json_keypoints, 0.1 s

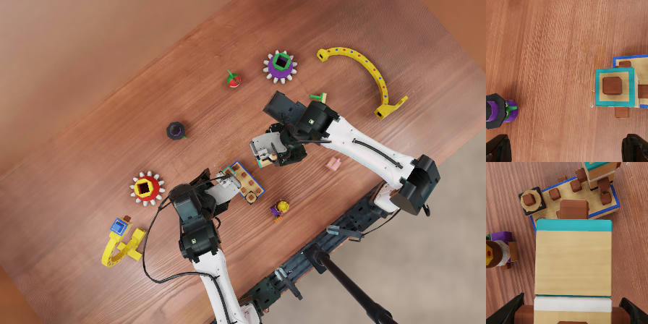R 297 -72 199, -2 46 -89, 95 -28 -17, 53. L 345 95 182, 41 -52 -75, -90 -10 -42, 56. Camera 253 65 1273, 7 -6 -100, -61 -79 0
{"right": {"points": [300.0, -127.1, 306.0, 262.5, -62.1, 205.5, 331.7, -82.5, 193.2]}, "left": {"points": [295.9, 157.7, 272.0, 310.7, 91.3, 166.2, 378.7, 98.5, 198.1]}}

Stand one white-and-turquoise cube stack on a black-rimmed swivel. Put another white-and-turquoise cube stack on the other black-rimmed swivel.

{"right": {"points": [286.7, -119.0, 296.6, 256.3, -51.3, 201.0, 288.0, -52.2, 195.7]}, "left": {"points": [257.8, 167.2, 257.2, 279.6, 79.4, 169.9, 335.8, 76.2, 219.4]}}
